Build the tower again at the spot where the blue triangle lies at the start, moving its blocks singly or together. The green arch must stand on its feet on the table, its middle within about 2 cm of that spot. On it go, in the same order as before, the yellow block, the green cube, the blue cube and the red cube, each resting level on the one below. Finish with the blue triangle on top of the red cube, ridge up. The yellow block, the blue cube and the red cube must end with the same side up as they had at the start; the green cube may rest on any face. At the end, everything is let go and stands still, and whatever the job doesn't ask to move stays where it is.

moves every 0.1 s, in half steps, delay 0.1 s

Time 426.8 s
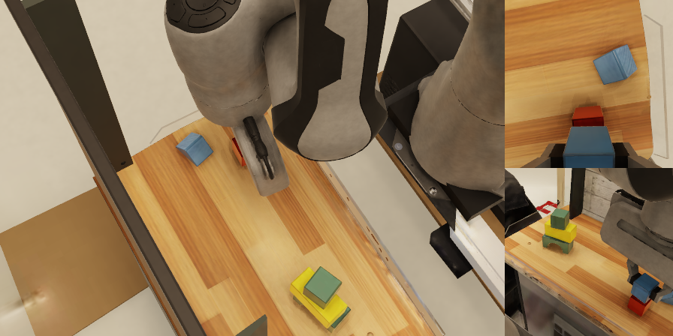C567 R499702346513599504464501593029e532548345

R496518501
R496518499
R496518499
R496518499
R502492500502500500540
R506464499502500500540
R507418482497494496540
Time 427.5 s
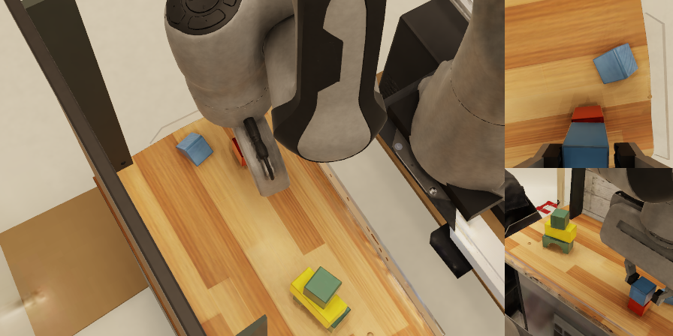C567 R499703347513599505464500593048e533548345

R507374464492486491520
R507350423485472487511
R509342396480460484508
R525366370483452485508
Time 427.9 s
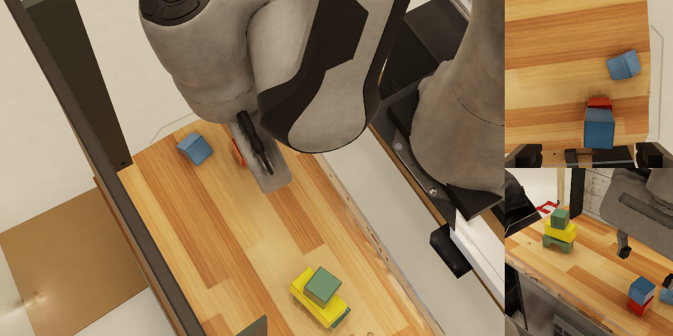C567 R499691342521598504457505590070e547543347

R539396353485448485508
R557438348494450493495
R570470351502452500495
R580506363509460513495
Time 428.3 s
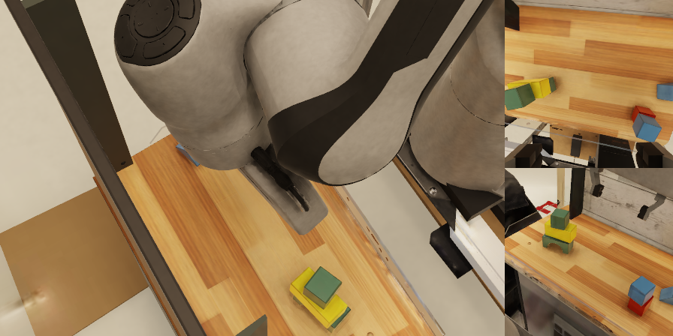C567 R504676320526597503436514576068e565541352

R589530376511468522494
R575564407509480525500
R563594438507488523500
R538582474505496513500
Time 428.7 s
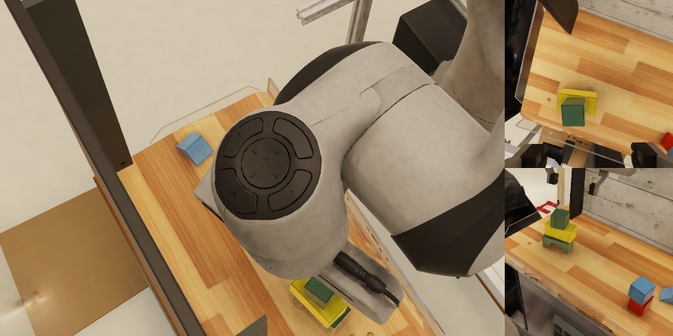C567 R515679300515598510422505563062e565541347

R516558497506500507500
R501530504
R495510503
R490498502
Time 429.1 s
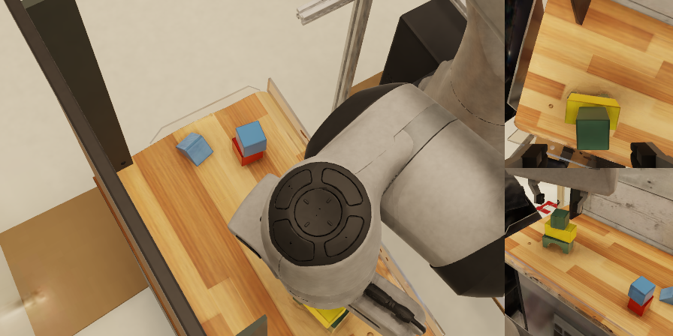C567 R520689298512599512421503562062e558542338

R490496502
R493496504
R496498503
hold
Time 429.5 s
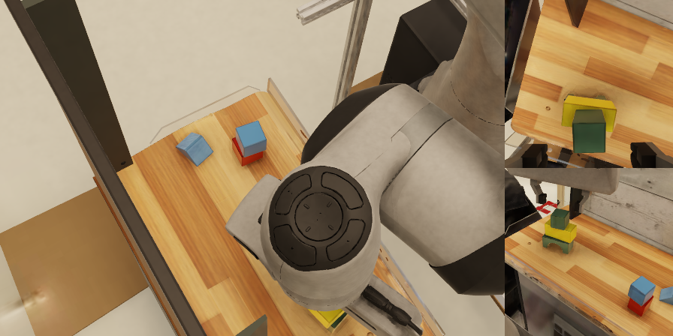C567 R518688298510599512422500562062e557542338

hold
hold
hold
hold
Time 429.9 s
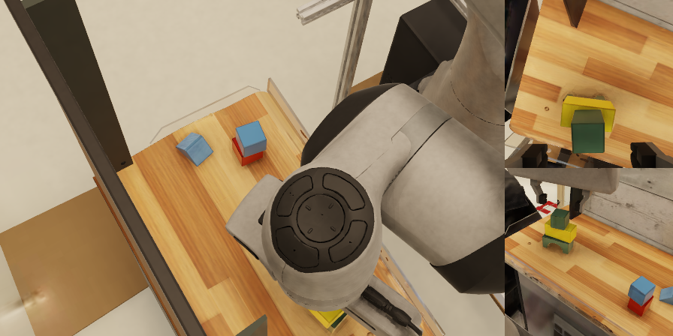C567 R518688298510599513422500562062e557542338

hold
R502516502
R504532501498498500500
R504546501
R507556505
R507552505
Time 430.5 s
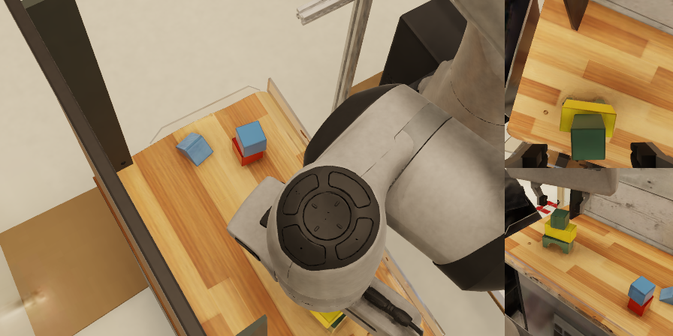C567 R518690298508599511421499561062e555543336

R505544503
R502530502
R498520498
R495514497502500498495
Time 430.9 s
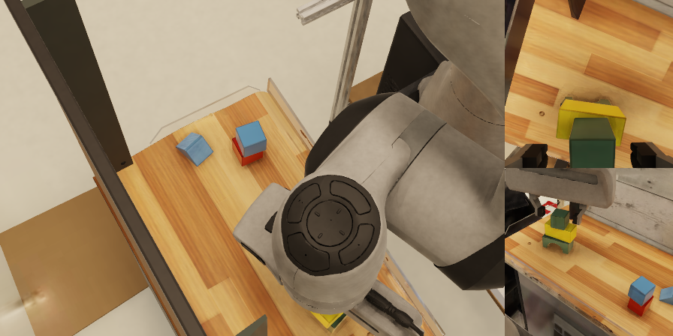C567 R520695299509599512421500561062e550544332

R495512497502500498495
R496512499502500498494
R496512499502500498494
R496510499502500498495
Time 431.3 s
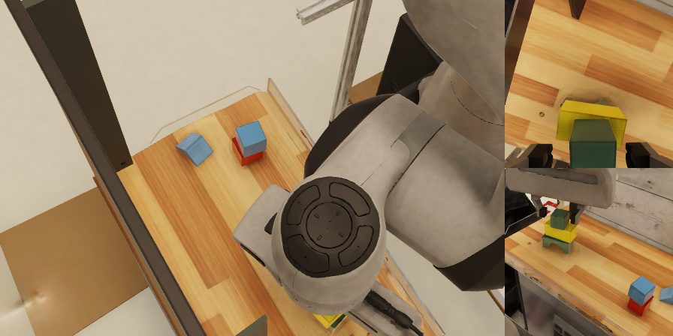C567 R519695298509599512421500561054e549544331

R496510499502502498494
R496506501502502498494
R498504500500500500495
R498500502500500500495
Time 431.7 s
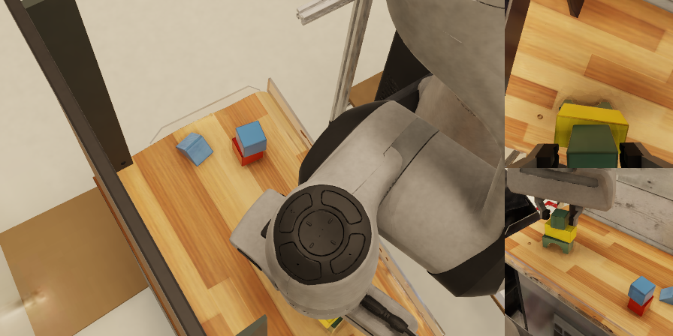C567 R519697298510599512421500561041e548545330

R501470506500500500494
R504440509500500500495
R488396523500502500495
R470356533498506500494
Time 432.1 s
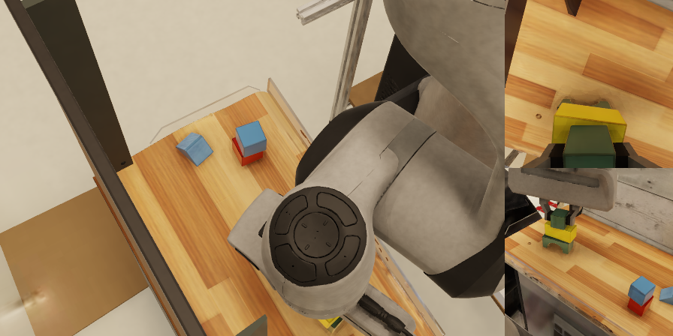C567 R519696299511598514421500562029e549545332

R441352561494514501495
R423362585490520502495
R424410616490528502507
R430454635492534500500
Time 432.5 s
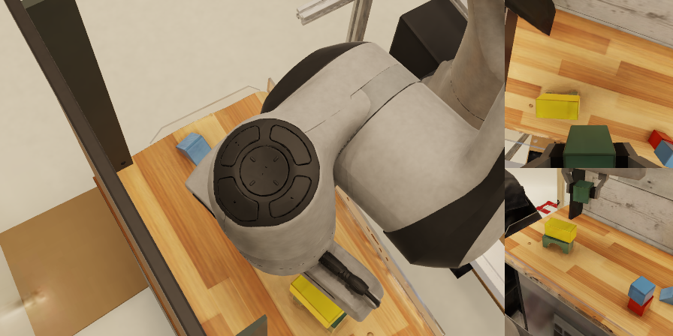C567 R508678306511598513427499568029e564541346

R448504645496540499500
R467536650497544496500
R490568641498546498500
R502592632500546498500
